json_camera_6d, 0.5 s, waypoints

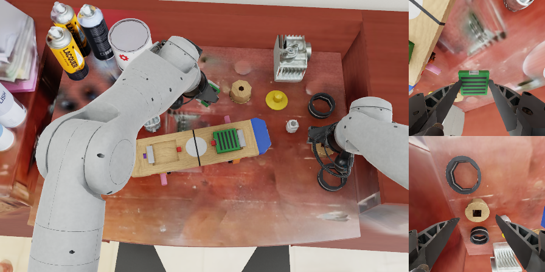R 322 18 961, 5 12 99, -99 -15 6, 81. L -5 -117 1025, 24 12 96, -78 -57 27, 60. Camera 972, 0 -38 -93
{"right": {"position": [0.322, 0.018, 0.961], "rotation": [-0.157, 0.981, -0.115, -0.987, -0.151, 0.064], "gripper": 0.081}, "left": {"position": [-0.005, -0.117, 1.025], "rotation": [-0.579, 0.814, 0.045, -0.779, -0.568, 0.266], "gripper": 0.060}}

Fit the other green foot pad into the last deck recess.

{"right": {"position": [0.321, 0.019, 0.961], "rotation": [-0.158, 0.981, -0.116, -0.986, -0.151, 0.064], "gripper": 0.080}, "left": {"position": [-0.015, -0.156, 0.981], "rotation": [-0.169, 0.983, 0.074, -0.954, -0.182, 0.237], "gripper": 0.019}}
